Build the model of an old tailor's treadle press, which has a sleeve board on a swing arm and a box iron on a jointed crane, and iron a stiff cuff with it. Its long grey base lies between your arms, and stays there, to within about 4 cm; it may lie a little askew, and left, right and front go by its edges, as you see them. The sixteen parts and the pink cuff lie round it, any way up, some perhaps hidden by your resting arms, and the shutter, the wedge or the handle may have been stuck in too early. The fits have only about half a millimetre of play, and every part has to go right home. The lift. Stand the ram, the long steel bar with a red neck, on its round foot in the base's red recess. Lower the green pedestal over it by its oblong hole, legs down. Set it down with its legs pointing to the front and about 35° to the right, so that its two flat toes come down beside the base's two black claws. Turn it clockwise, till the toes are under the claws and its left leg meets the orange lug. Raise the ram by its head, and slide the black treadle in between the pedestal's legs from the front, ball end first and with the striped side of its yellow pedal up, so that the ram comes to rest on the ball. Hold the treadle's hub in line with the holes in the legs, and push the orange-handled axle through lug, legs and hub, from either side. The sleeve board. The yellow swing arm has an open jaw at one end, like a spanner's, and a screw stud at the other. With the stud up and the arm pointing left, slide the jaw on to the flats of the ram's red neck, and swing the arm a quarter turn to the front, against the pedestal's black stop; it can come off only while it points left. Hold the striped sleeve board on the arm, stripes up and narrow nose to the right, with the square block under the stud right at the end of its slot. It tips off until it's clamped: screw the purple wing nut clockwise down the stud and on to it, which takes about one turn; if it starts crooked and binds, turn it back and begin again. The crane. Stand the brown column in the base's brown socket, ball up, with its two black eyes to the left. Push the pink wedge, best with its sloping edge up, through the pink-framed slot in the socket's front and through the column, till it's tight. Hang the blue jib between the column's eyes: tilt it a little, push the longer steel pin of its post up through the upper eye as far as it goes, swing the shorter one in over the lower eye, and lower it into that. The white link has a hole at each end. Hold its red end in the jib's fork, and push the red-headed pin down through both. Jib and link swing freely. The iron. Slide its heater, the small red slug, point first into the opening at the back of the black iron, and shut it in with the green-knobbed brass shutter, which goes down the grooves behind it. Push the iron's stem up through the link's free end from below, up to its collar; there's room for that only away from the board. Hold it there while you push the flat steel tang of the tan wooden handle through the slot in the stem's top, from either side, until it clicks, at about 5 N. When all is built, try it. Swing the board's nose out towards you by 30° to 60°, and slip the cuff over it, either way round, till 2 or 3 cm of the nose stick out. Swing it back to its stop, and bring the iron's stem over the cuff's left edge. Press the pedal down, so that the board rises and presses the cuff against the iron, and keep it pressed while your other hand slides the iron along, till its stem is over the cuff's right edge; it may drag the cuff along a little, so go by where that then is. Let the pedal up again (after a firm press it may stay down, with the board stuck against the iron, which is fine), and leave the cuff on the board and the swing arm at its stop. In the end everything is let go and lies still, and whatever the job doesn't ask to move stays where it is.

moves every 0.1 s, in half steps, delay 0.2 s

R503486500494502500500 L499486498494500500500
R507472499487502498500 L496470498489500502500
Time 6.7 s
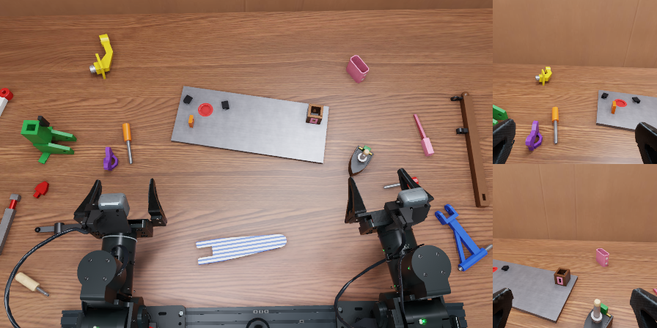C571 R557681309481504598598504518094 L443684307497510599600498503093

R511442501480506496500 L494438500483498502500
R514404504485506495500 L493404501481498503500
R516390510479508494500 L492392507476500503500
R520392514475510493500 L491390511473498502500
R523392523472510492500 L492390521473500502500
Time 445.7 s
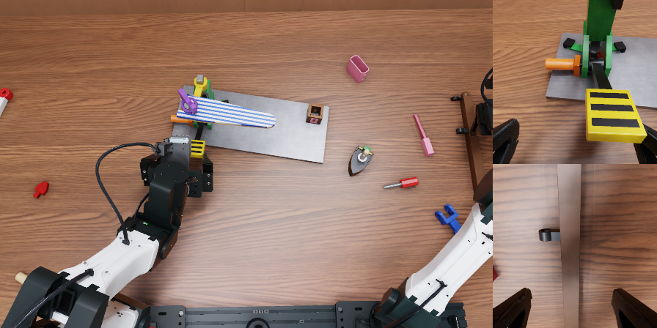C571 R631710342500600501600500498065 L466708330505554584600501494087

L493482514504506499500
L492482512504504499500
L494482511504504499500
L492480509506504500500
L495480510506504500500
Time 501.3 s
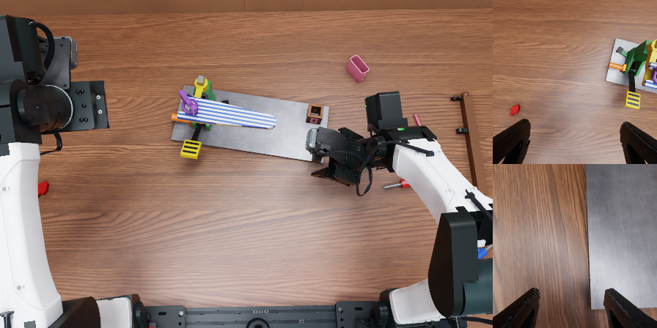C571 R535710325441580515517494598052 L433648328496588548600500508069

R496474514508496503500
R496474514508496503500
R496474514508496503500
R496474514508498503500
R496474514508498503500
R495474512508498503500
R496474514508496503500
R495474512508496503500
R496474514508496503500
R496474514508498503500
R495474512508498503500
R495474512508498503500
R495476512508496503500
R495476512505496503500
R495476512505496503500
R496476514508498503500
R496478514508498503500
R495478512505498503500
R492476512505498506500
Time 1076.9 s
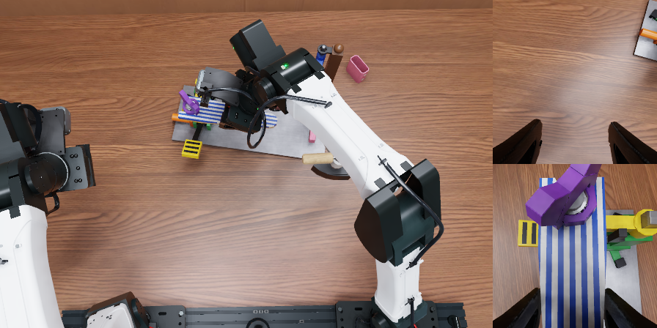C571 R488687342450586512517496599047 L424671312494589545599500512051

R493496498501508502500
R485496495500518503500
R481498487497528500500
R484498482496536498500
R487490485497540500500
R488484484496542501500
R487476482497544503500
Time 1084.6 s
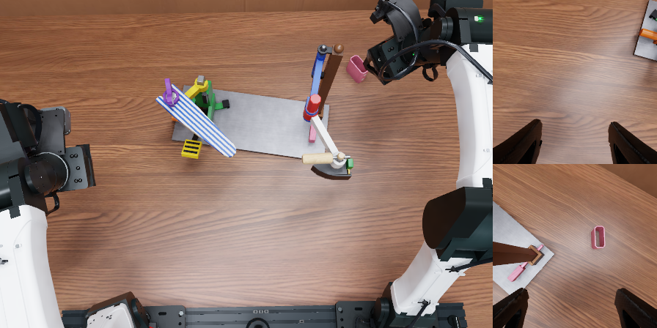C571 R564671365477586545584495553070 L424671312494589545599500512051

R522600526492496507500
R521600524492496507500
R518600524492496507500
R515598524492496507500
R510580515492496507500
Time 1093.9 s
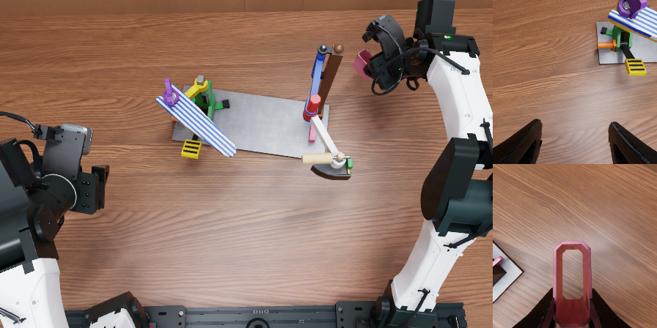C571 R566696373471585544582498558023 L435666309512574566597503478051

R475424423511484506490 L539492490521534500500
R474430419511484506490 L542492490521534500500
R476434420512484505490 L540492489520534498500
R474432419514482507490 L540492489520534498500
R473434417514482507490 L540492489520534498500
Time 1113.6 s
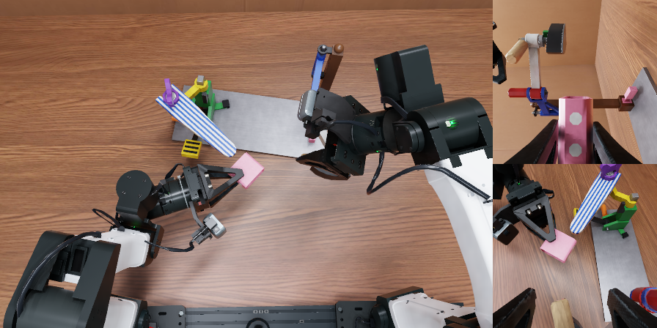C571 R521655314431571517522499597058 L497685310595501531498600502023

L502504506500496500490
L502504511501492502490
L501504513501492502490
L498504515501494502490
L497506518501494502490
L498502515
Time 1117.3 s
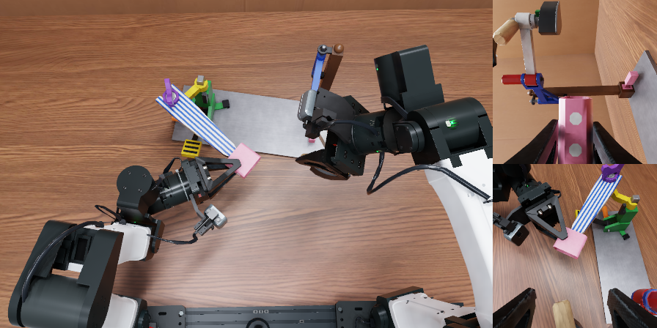C571 R521655313431570516522499598058 L495686315592502538497600504023

L491506502497506500490
L491506502497506500490
L490506504496506501490
L490504504497506500490
L491504502
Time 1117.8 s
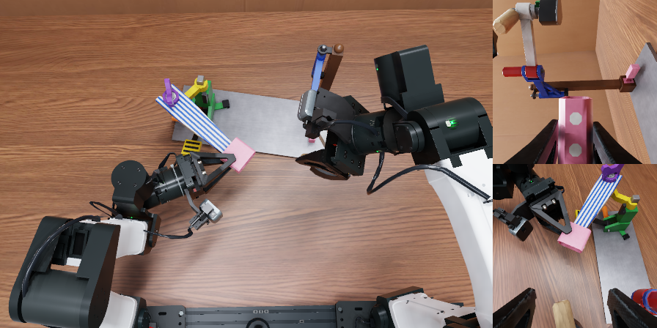C571 R521655313431570516522499598058 L493686318592501538497600504023

L493506501
L491504502
L491502502
L490502504
L490502504
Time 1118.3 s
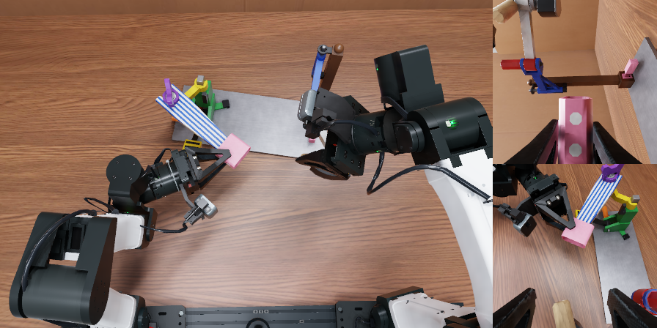C571 R521655313431570516522499598058 L491686320592501538497600504023

L491504502
L490506501496506501490
L490508501496506501490
L491504502
L491504502
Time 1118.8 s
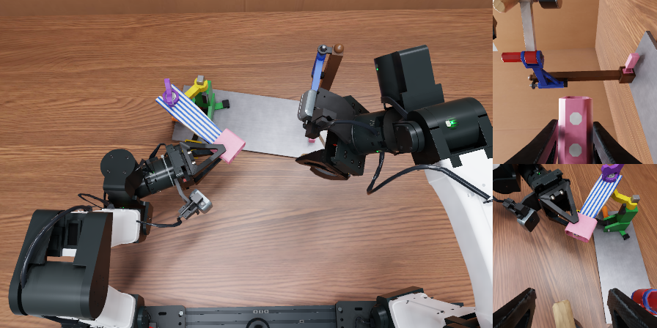C571 R521655313431570516522499598058 L488685322592502538497600503023

L490506504
L490506504
L490506504
L490506504
L491506502
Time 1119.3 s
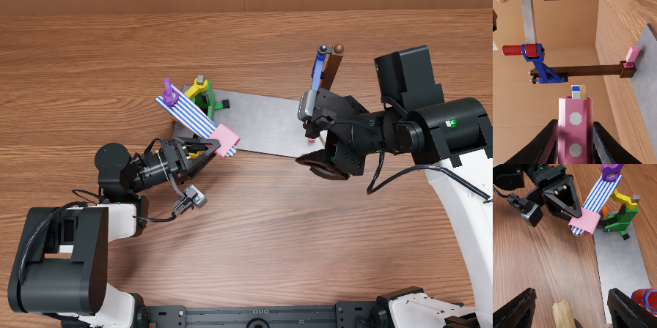C571 R521655313431570516522499598058 L486685325592501538497600505023

L491506502
L490506504
L490506504
L493506498
L498508494
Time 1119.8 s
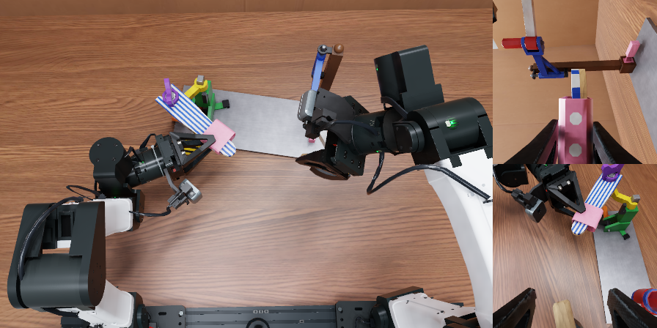C571 R521655313431570516522499598058 L483685327592501538497600504023

L502508493
L502508493
L502506493
L502506493
L500506494
L502506493
L502506493
L502506493
L502506493
L502506493
L500506494
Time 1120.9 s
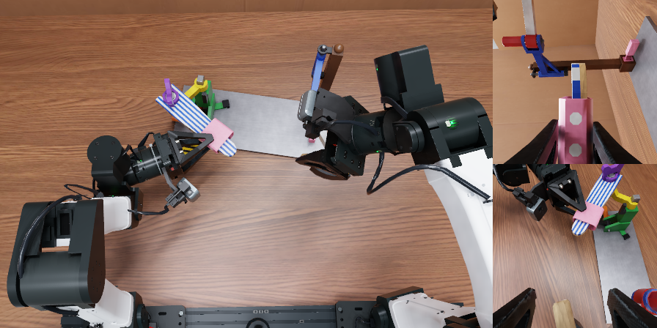C571 R521655313431570516522499598058 L483685327593501537497600504023

L500506497
hold
hold
hold
hold
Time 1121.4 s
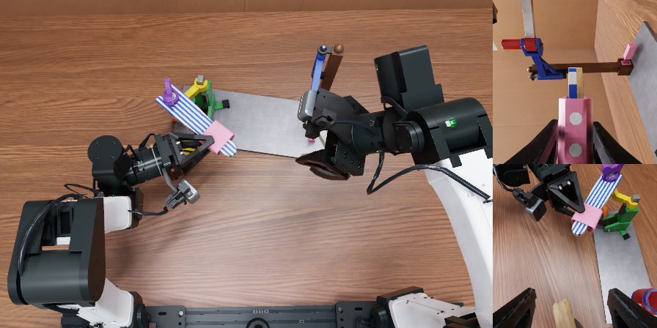C571 R521655313431570516522499598058 L483686326593502536497600503023

L512498505500490500490
L526494512499482498490
L537494518499472498490
L541496517496466498490
L536496519495460497490
L531490523499456496490
L527492527499454496490
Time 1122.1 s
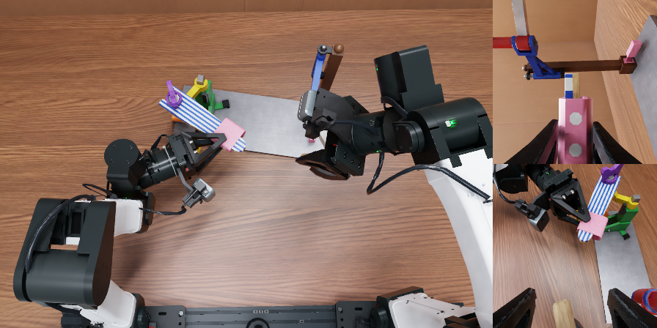C571 R521655313431570516522499598058 L490686328590502543496600503023

L524492527496452495490
L519492528496452495490
L512492526499454496490
L500492521499462496490
L496492520499466496490
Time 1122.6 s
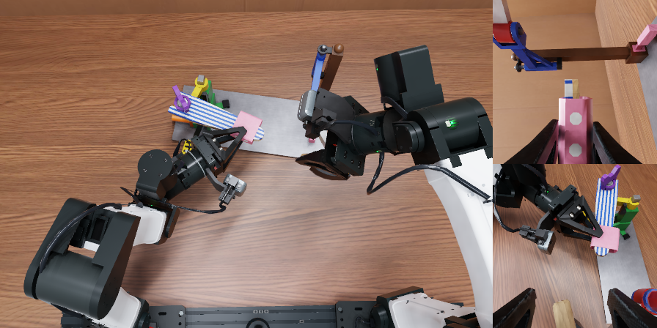C571 R521655313431570516522499598058 L499686332578503563495600502023

L499492517499470496490
L502492517500472494490
L499492514500478494490
L502494514500480494490
L506494516499480496490
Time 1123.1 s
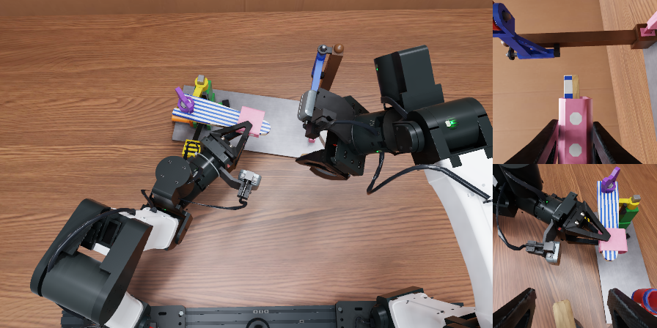C571 R521655313431570516522499598058 L501686335568503573495600501023

L507492517499480496490
L503492513499484496490
L499496508499488496490
L497498505499490496490
L500496503499492496490
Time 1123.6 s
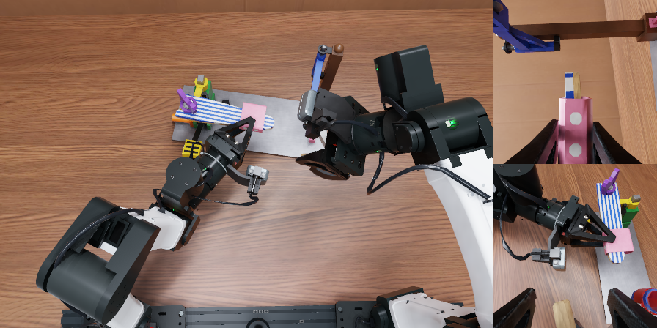C571 R521655313431570516522499598058 L502686337562502578495600501023

L500494503499494496490
L501494502499496496490
L501494502
L501494502
L501494502
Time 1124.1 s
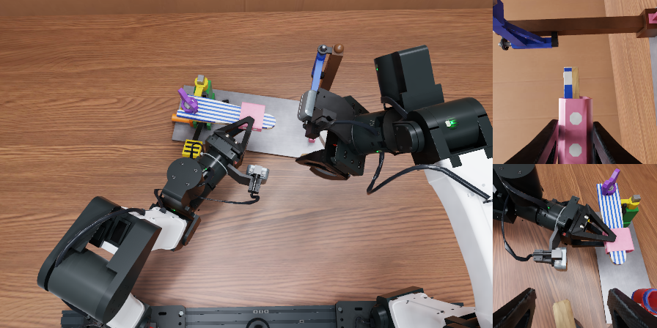C571 R521655313431570516522499598058 L502686337561503579495600501023

L501494502
L503494500
L503494500
L500496500
L500494500
L502496499
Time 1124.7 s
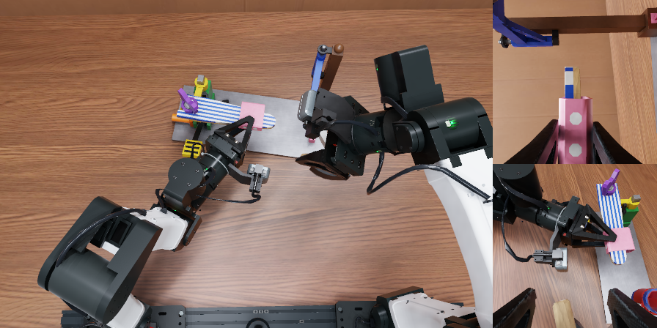C571 R521655313431570516522499598058 L502686338560503580496600500023

L502496499
L502496499
L502496499
L502496499
L502496499
L500496500
L500496500
hold
L500496500
L500496500
L504494502502498499490
L507494505500494497490
L508496506500492497490
L505498509500490500490
L501502510500492500490
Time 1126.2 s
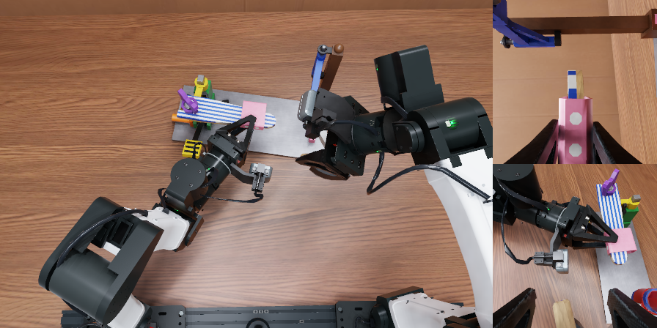C571 R521655313431570516522499598058 L503685338559501581497600500023

L497504508498494501490
L497508503
L497508497
L495508494502504499490
L492510491503510497490
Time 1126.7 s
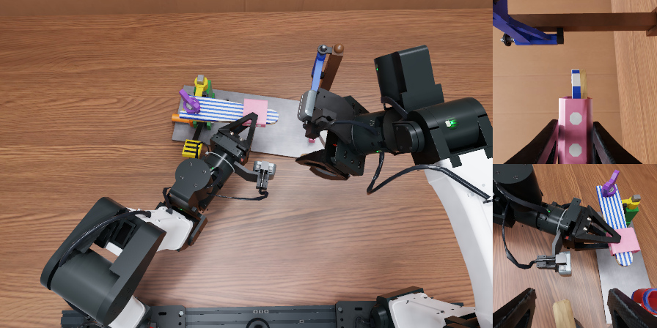C571 R521655313431570516522499598058 L503684338556501583497600500023

L492514491502510499490
L495522488497508503490
L496520490497506503490
L495520491497504503490
L495520491
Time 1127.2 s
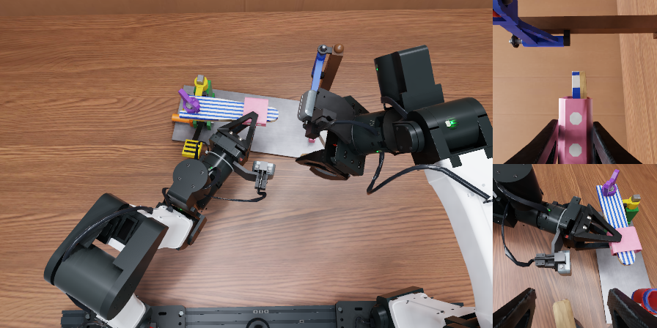C571 R521655313431570516522499598058 L504683338558497581500600503023

L492520491
L494520490
L495520491
L495520491497504503490
L493520492
L493518492
L492518491
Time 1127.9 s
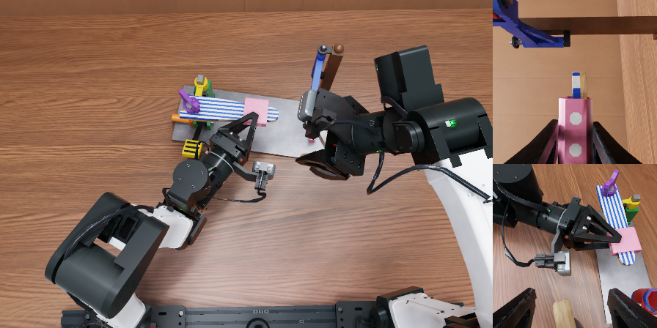C571 R521655313431570516522499598058 L504683338559497581500600504023

L492518491
L492518491
L492518491
L492518491
L492518491
L495516494
L496512498
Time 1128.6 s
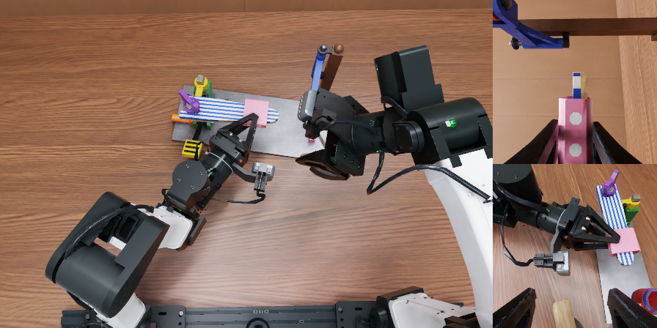C571 R521655313431570516522499598058 L503684337560498580500600503023

L497510500
L497508500
L497508500
L497508500
L497508500
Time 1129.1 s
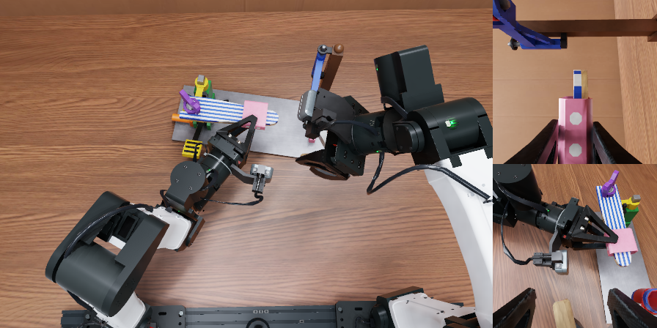C571 R521655313431570516522499598058 L503684337560498580500600503023

L497508500
R503500495505500493500 L497504500498500501536
R505498488511500485500 L498498501500500500536
R508498482516502478500 L500500500500500500526
R510498481519504476500 L500500500
R512502484519506473500 L492500491
R515506490519506470500 L486500481
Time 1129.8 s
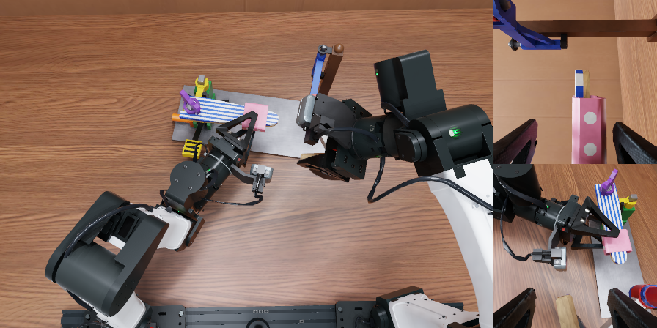C571 R521653311435573521521491597058 L503684337561498580500600503058

R516508491519508470500 L476500470
R517508493519508470500 L473490463
R519506494519508470500 L470476463
R519502494520510469500 L470470463
R519504494520510469500 L474460470502502499500
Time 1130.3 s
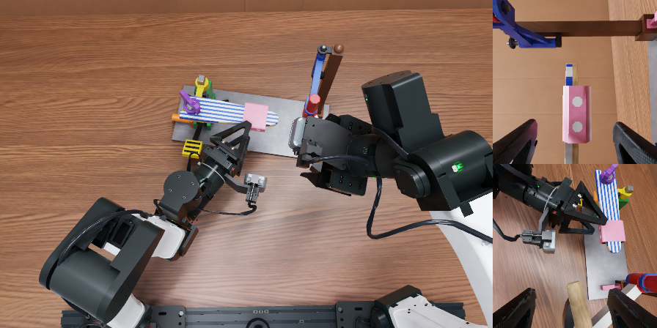C571 R523653307448579531519475595058 L499686332560499580499600502058

R522504494520510469500 L477456477497502503500
R524504495520512469500 L481448487497502505500
R523502496520512469500 L482442492498502507500
R523502496522512470500 L484438500498502507500
R524500497522512470500 L487428509501502507500
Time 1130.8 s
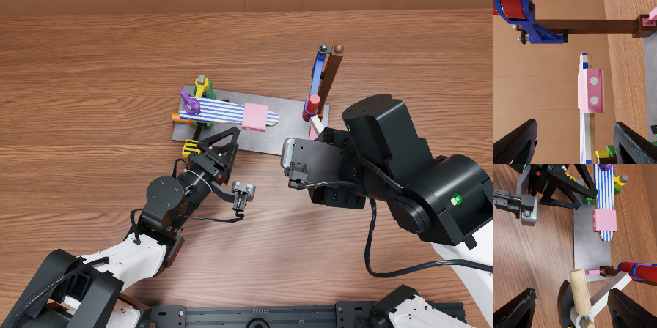C571 R524652304462582542514460591058 L494682327561508579495600494058

R526498496523512469500 L485428513501502510500
R524498497523512469500 L482434513498502513500
R526496499525512470500 L478436514493504514500
R526496499525512470500 L476436513493506514500
R526494499526514472500 L475436511492506512500
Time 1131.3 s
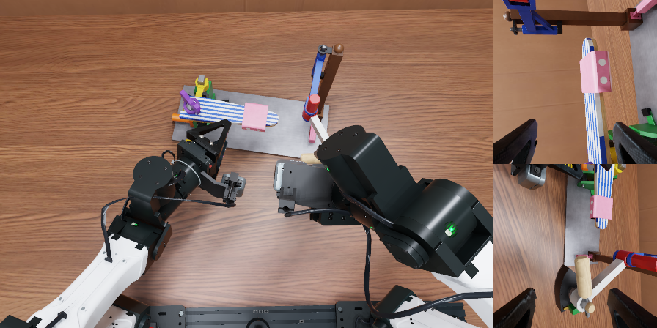C571 R525652300476582552507448585058 L489676328559524577486597480058

R526492499527514471500 L475440508489508512500
R524490500527514471500 L470444505486510512500
R525488502529514472500 L467444502485510510500
R522486504529512475500 L468452496481512509500
R520488504529512475500 L466460495478512506500
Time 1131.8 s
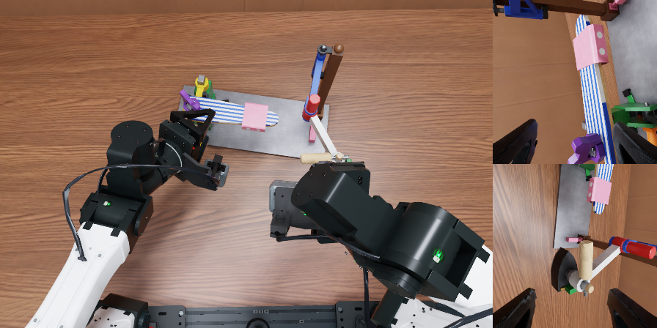C571 R528652296490578562498437578058 L481671330556544570477589461058

R517488507522510483500 L465472491474512504500
R511490512516510488500 L465478488473514500500
R506492513512508492500 L470494489472514495500
R504494510510506494500 L474510491472514492500
R501496507509504495500 L483534499477512489500
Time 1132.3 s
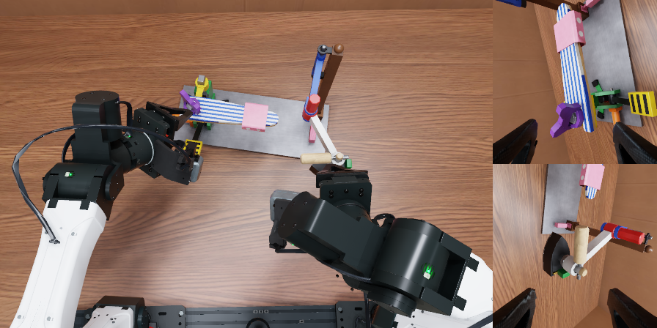C571 R530651296499572569494431572058 L471671327556563553475574438058

R501496507508504493500 L491550505481510487500
R501498507506504495500 L497538503489510491500
R501496507506504495500 L503544503493508492500
R499496508506502495500 L505548503498508494500
R499496508506502495500 L507552502493506495500
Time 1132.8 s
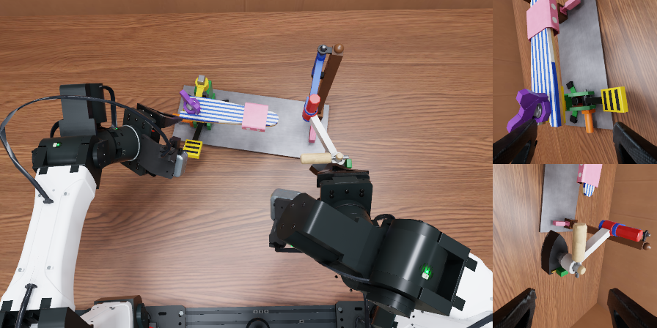C571 R531651296499572570495430572058 L467680328561567543477566429058

R498496507506502495500 L506548500495504497500
R499496508506502495500 L505538503
R499496508506502495500 L507530499
R498496507506502495500 L506526498496504498500
R498496507506502495500 L506524498496504498500
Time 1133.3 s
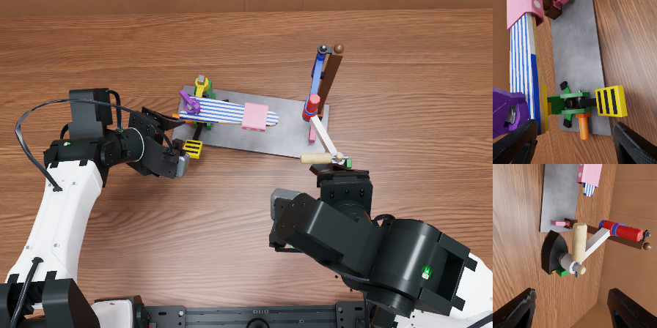C571 R531651296499572570495430572058 L467688330562567542477566428058

R499496508506502495500 L507522499
R499496508506502495500 L506524498
R498496507506502495500 L506524498
R498496507506502495500 L507524496
R499496508506502495500 L506520495
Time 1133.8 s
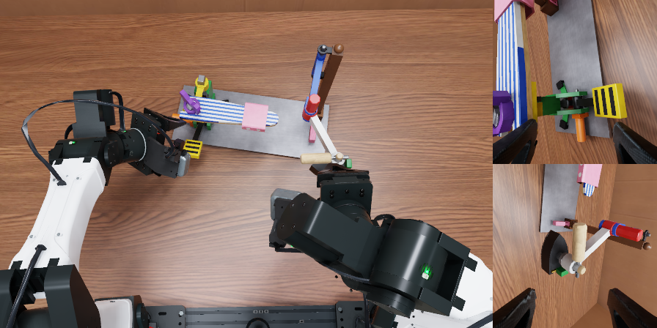C571 R531651296499572570495430572058 L467692332562567541477565428058

R499496508506502495500 L508514493
R498496507506502495500 L508510493
R498496507506502495500 L508508493
R499496508506502495500 L506508492
R499496508506502495500 L506508492
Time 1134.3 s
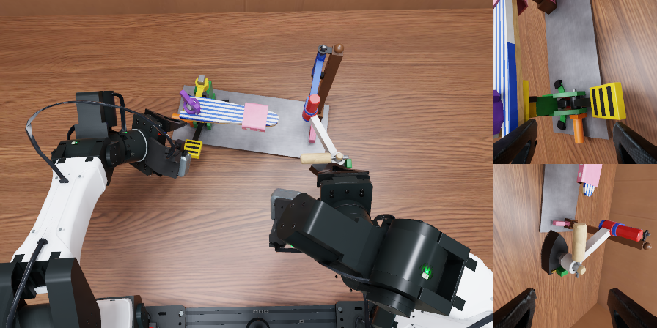C571 R531651296499572570495430572058 L467693332562567541477565428058

R499496508506502495500 L508506493
R498496507506502495500 L506504495
R499496508506502495500 L506504495
R500496506506502495500 L506504495
R500496506505502496500 L506504495
R498496504505502496500 L506504495
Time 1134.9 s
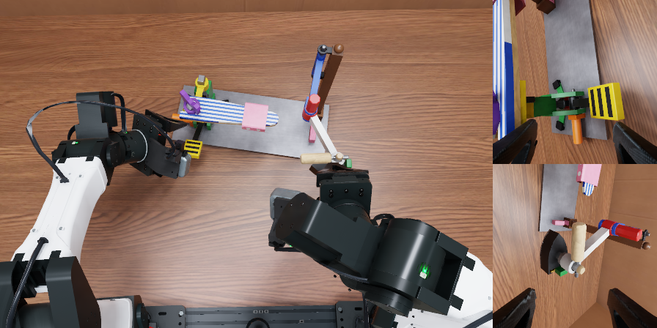C571 R531651296500571570495430571058 L467694332562567541477565427058

R498498504 L506504495
R498496504 L506504495
R498496504 L506502495
R498496504 L506502495
R498496504 L505502496
